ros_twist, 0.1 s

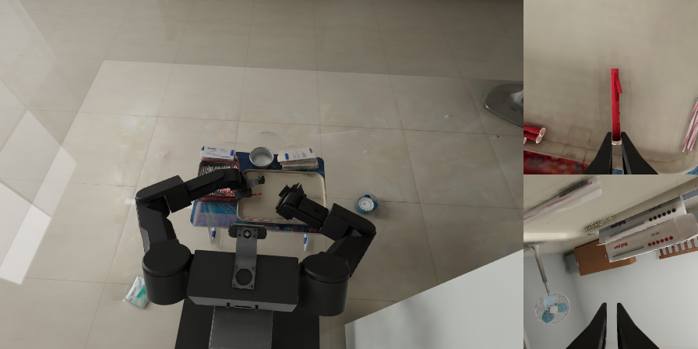R 474 -172 108, 87 -33 -37, 44 85 27, 8. L 441 41 57, 8 -33 -94, -97 -24 0, 7. Camera -180 -43 1248, 52 2 -85, 7 -100 1

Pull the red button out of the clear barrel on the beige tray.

right_twist: {linear: {x: 0.000, y: 0.000, z: 0.000}, angular: {x: 0.00, y: 0.00, z: 0.00}}
right_gripper: {position: 0.000}
left_twist: {linear: {x: 0.000, y: 0.000, z: 0.000}, angular: {x: 0.00, y: 0.00, z: 0.00}}
left_gripper: {position: 0.002}
